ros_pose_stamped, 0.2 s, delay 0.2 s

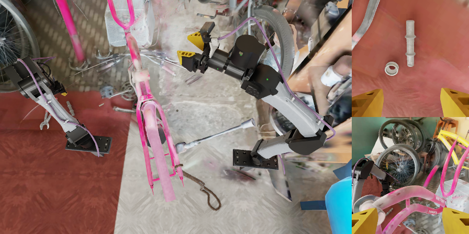R 193 -24 707, 41 91 -2, 91 -41 0, 59. L 253 645 164, 0 -1 -100, 58 -82 1, 51. Camera -264 -29 1221, 40 2 -92, 9 -100 2
right_pose: {position: {x: 0.1932, y: -0.0244, z: 0.7065}, orientation: {x: -0.600, y: -0.388, z: -0.588, w: 0.379}}
right_gripper: {position: 0.0587}
left_pose: {position: {x: 0.2528, y: 0.6447, z: 0.1637}, orientation: {x: 0.953, y: 0.303, z: -0.004, w: 0.006}}
left_gripper: {position: 0.0510}

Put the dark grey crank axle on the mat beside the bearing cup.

finished: true
